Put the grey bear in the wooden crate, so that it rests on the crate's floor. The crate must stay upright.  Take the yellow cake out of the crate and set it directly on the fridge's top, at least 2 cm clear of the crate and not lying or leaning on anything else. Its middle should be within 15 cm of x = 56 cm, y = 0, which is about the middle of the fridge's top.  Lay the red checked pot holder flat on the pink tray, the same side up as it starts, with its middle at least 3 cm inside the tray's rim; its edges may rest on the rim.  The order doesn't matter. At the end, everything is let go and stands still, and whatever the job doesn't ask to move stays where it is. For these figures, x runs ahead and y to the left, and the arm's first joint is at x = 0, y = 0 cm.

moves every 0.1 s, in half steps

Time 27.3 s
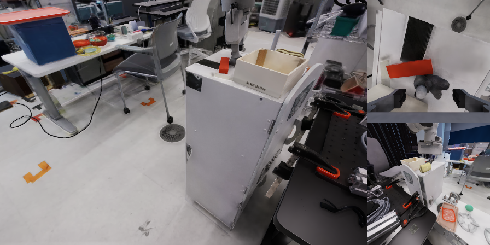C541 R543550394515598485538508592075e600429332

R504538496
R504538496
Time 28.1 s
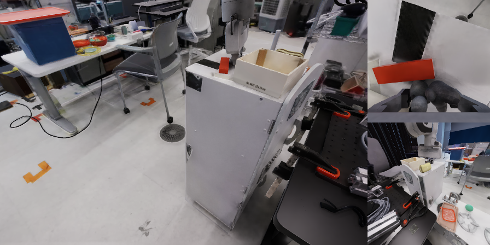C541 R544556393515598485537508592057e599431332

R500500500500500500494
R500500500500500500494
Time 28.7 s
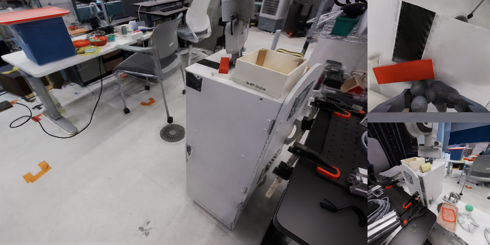C541 R544556393515598485537508592047e599431332

R500500500500500500495
R494464506500500500507
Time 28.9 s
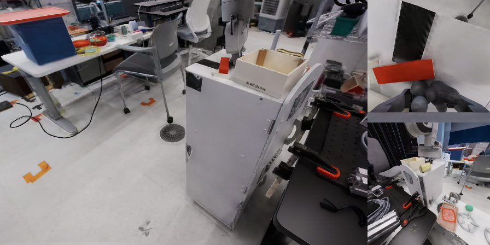C541 R544555393515598485538508592047e599430332

R488428512
R484392516
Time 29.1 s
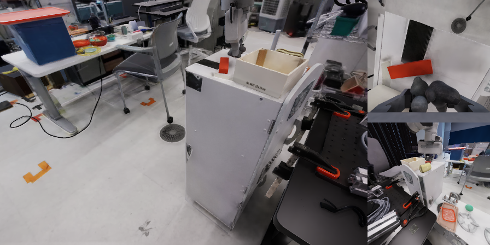C541 R543549394514598485537509592047e600428331

R486386516
R494440510
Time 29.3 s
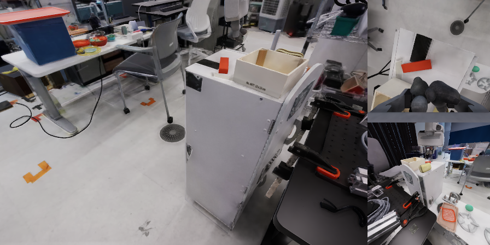C541 R541535396514598485537509592047e603423329

R498486502
R502516500
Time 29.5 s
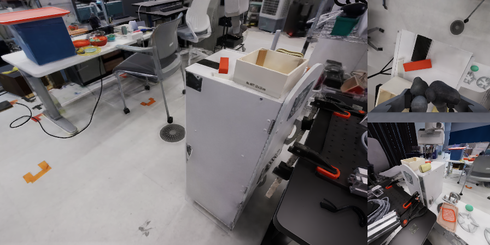C541 R541535396515598485537509592047e604423329

R500506502
R500494502
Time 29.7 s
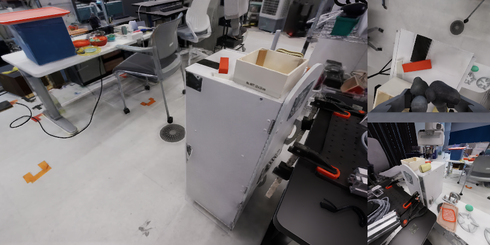C541 R541535396515598485537509592047e603423329

hold
hold
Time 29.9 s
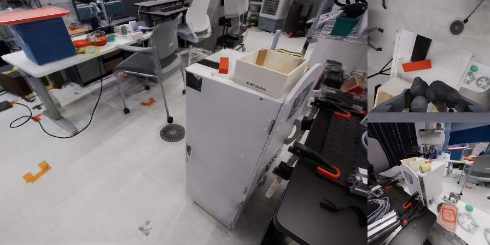C541 R541535396515598485537508592047e603423329

hold
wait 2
R512498474502498504500
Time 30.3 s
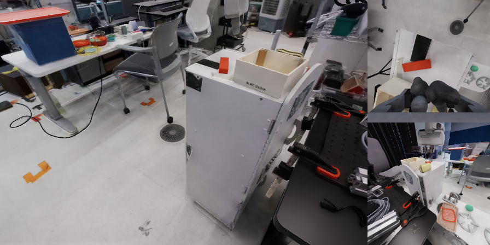C541 R541535397515598485537508592047e603423329

R526496448504496506500
R528494446506496506500
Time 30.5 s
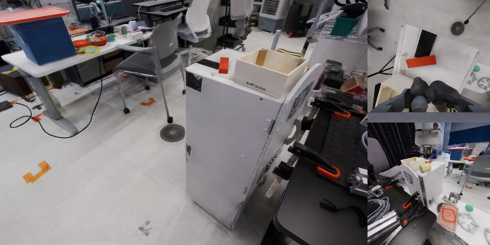C541 R544535390513598487536508593047e606418326

R528492448506498504500
R530494450506498506500
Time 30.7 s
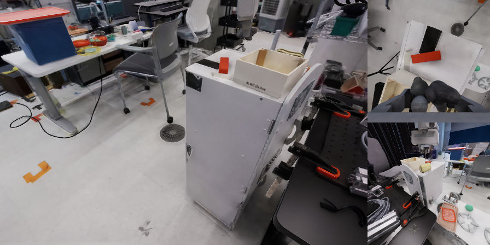C541 R546534385511599489535507593047e609414322

R536494436506496506500
R524492456506498504500
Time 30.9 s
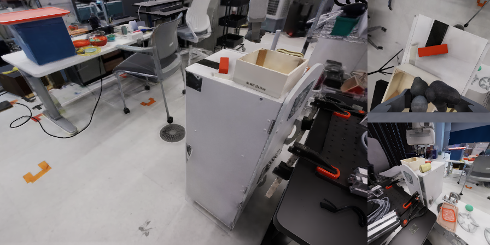C541 R549533379509599491533505594047e612409319

R524494460506500504500
R528496454506498506500
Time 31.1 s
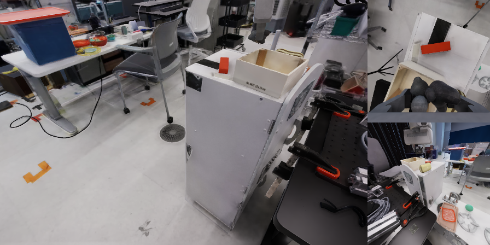C541 R551533375508599493533504594047e615407317

R538494432506496508500
R524492454504498504500
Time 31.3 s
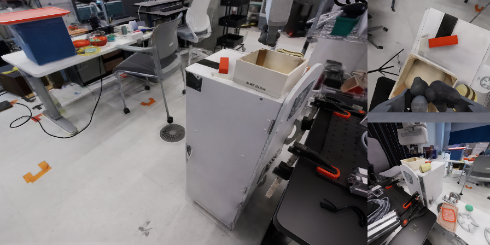C541 R555532368505600495531503595047e618404314

R516520472506498506500
R516548476508496508500
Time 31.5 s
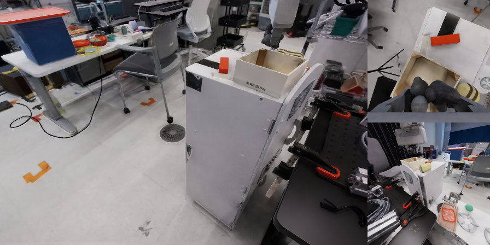C541 R556534366503600497530502595047e619403313

R516546472506496508500
R506540488
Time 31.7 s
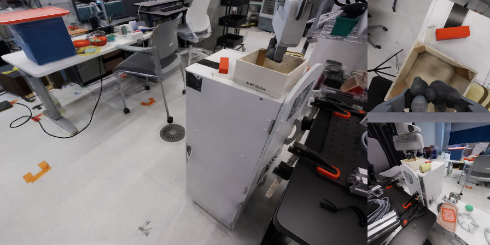C541 R558540363501600499529500596047e617404313

R496534506500500502500
R498548506
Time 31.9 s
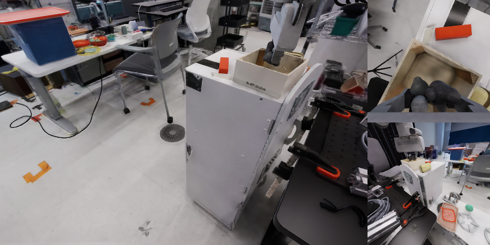C541 R558544364501600499529500596047e615406314

R498530500
R496516500
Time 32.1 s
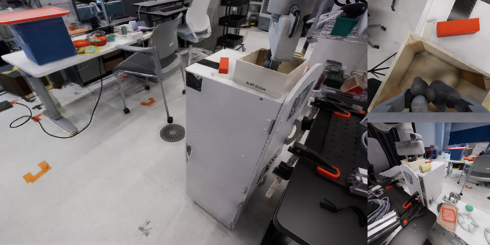C541 R557547363501600500529500596047e612408316

R498514502
R502524500
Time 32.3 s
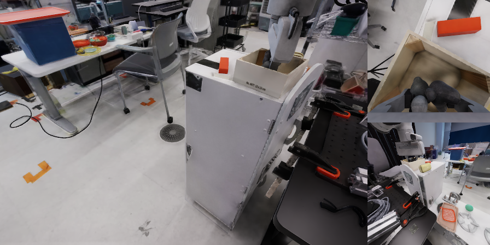C541 R557548363501600499529500596047e612409316

R498522502
R498514502
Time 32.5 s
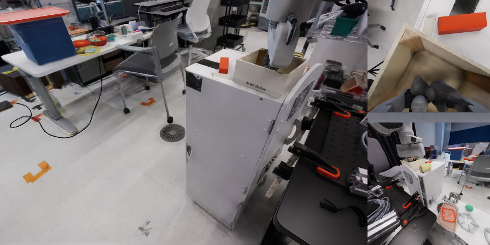C541 R557550363501600499529500596047e610410317

R500512502
R500514502
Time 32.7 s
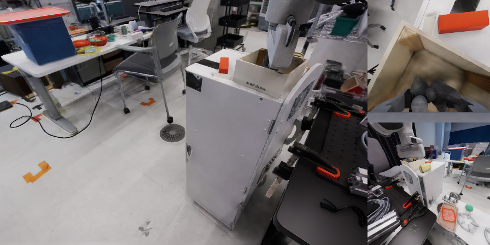C541 R558551363501600499529500596047e610411317

R498516502
R498514502
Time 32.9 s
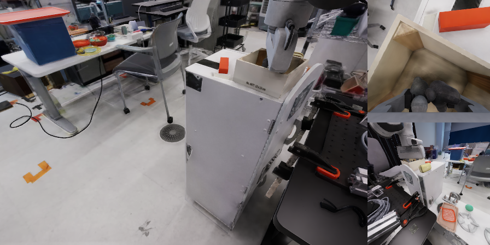C541 R557553363501600499529500596047e609411318

R500508502
R500502502
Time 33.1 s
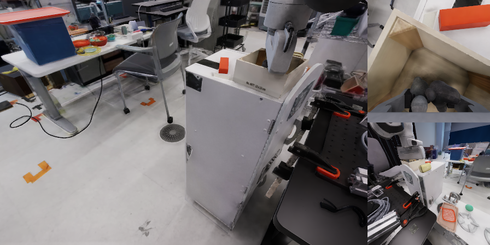C541 R557554363501600499529500596047e608412318

hold
hold
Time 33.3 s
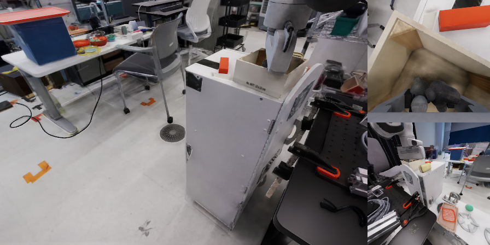C541 R557554364501600499529500596047e608412318

hold
hold
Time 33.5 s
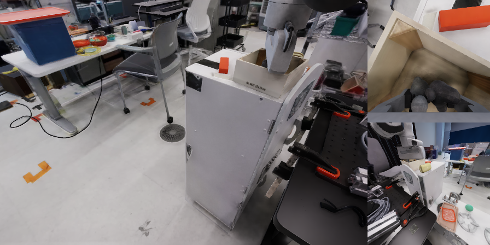C541 R557554364500600499529501596047e608412318

R500500502502500500522
R500500502502500500522
